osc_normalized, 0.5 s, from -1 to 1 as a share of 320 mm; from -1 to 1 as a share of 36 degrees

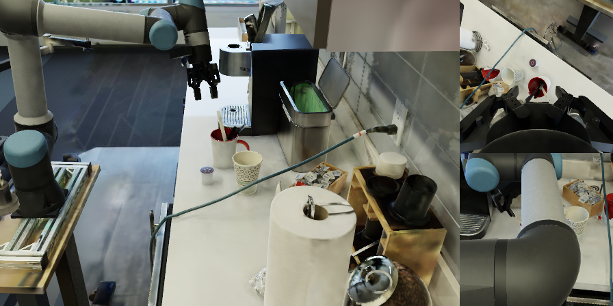R 530 125 234, 13 -36 -92, -56 74 -37, 85. Camera 555 -1166 799, 3 86 -51, 100 -4 0

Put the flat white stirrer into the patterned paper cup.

[0.053, 0.113, -0.050, 0.006, -0.227, -0.338, -1.00]
